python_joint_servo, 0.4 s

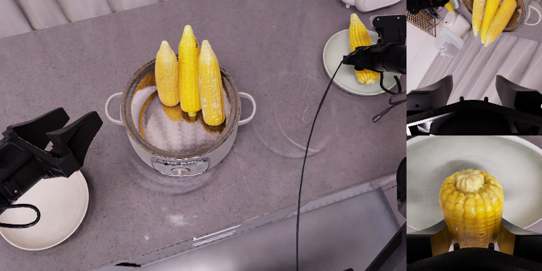R joints -33 123 -102 21 41 -33, 492 -563 48, 59 -13 -80, 23 97 1, 49. L joints -12 86 -90 -56 47 24, 379 80 340, 60 -75 -29, 55 65 -53, 72. Camera 146 -22 770, 34 -12 -93, -31 -95 1
right.servo_j([-0.577, 2.153, -1.782, 0.372, 0.719, -0.568])
right.gripper.move(0.049)
left.servo_j([-0.215, 1.495, -1.574, -0.972, 0.827, 0.423])
left.gripper.move(0.072)

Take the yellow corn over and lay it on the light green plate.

right.servo_j([-0.577, 2.168, -1.792, 0.373, 0.713, -0.569])
right.gripper.move(0.069)
left.gripper.move(0.073)
